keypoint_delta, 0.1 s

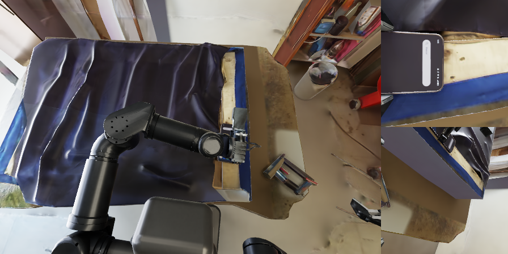R 512 585 22, -32 59 75, 93 2 38, 107. L 163 753 220, 7 94 35, 99 -2 -15, 82. Camera 766, 0 93 36, 100 0 0

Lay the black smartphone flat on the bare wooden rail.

L500504498459501505541500492
